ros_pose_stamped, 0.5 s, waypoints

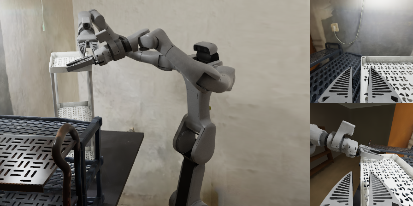R 337 -119 589, 36 85 -38, 92 -39 0, 48. L 477 -15 581, 88 -36 -31, -38 -92 0, 48. Base. Camera 1066 1421 969, -55 -76 -34, -81 58 0
right_pose: {position: {x: 0.3366, y: -0.1189, z: 0.5893}, orientation: {x: -0.692, y: -0.458, z: -0.465, w: 0.310}}
right_gripper: {position: 0.0476}
left_pose: {position: {x: 0.4773, y: -0.0150, z: 0.5806}, orientation: {x: 0.795, y: -0.159, z: 0.575, w: 0.114}}
left_gripper: {position: 0.0478}
base: {forward: 0.0000, left: 0.0000, turn_left: 0.000}

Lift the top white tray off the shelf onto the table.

right_pose: {position: {x: 0.3388, y: -0.1140, z: 0.5792}, orientation: {x: -0.696, y: -0.454, z: -0.463, w: 0.309}}
right_gripper: {position: 0.0471}
left_pose: {position: {x: 0.4821, y: -0.0166, z: 0.5742}, orientation: {x: 0.794, y: -0.160, z: 0.575, w: 0.117}}
left_gripper: {position: 0.0473}
base: {forward: -0.0001, left: -0.0001, turn_left: 0.000}
